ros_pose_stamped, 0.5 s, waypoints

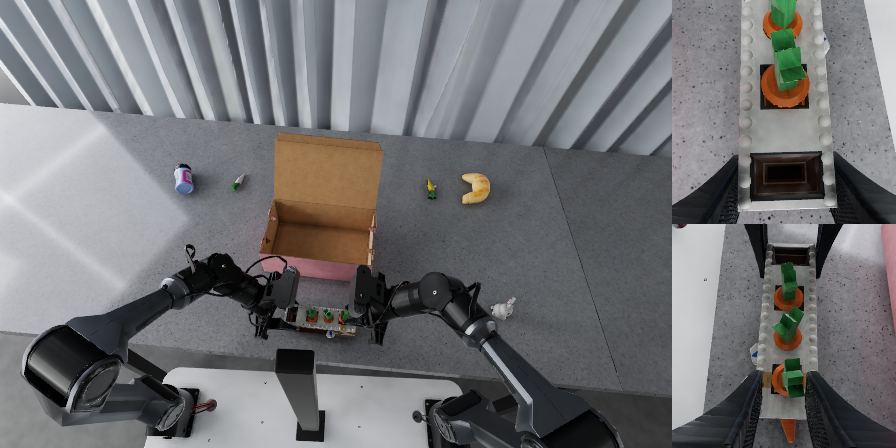R 171 -75 100, 5 65 -76, 100 -7 1, 25. L 185 55 41, -3 -60 -80, -99 10 -3, 46. Camera -100 -31 834, 56 -1 -83, 3 -100 3
right_pose: {position: {x: 0.1715, y: -0.0753, z: 0.1003}, orientation: {x: -0.687, y: -0.640, z: -0.255, w: 0.233}}
right_gripper: {position: 0.0250}
left_pose: {position: {x: 0.1853, y: 0.0547, z: 0.0411}, orientation: {x: 0.634, y: -0.705, z: 0.225, w: 0.224}}
left_gripper: {position: 0.0461}

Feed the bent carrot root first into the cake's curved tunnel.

right_pose: {position: {x: 0.1748, y: -0.0650, z: 0.0818}, orientation: {x: -0.690, y: -0.637, z: -0.255, w: 0.230}}
right_gripper: {position: 0.0238}
left_pose: {position: {x: 0.1844, y: 0.0556, z: 0.0382}, orientation: {x: 0.634, y: -0.708, z: 0.217, w: 0.222}}
left_gripper: {position: 0.0000}
